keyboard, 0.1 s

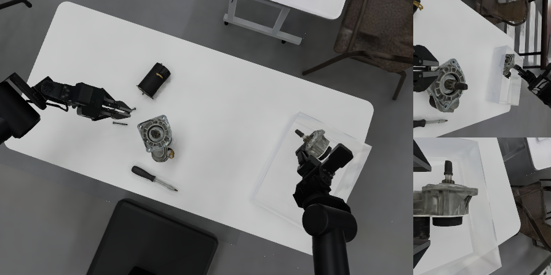R 340 1044 43, 33 83 45, 78 3 -63, 88. L -231 916 164, 80 58 -17, -21 0 -98, 8. Camera 1156, 0 99 10, 100 0 0

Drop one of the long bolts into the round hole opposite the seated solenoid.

L> d7 f3 s2 k1 l4 x8
